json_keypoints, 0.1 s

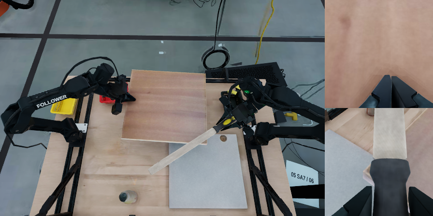R -16 -217 282, -41 71 -57, 82 56 12, 25. L 129 155 218, 0 -77 -64, -100 -1 0, 0. Camera -274 12 1025, 41 1 -91, 2 -100 0
{"right": {"points": [32.8, -302.7, 349.8, -34.6, -229.5, 279.2, 1.9, -204.4, 284.4]}, "left": {"points": [128.4, 247.3, 295.0, 118.9, 155.0, 218.3, 138.9, 155.1, 218.3]}}

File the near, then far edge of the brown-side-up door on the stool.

{"right": {"points": [22.1, -317.2, 353.2, -23.7, -227.4, 287.3, -5.7, -219.1, 289.2]}, "left": {"points": [127.7, 246.4, 292.5, 118.6, 155.8, 213.6, 138.6, 156.2, 213.4]}}
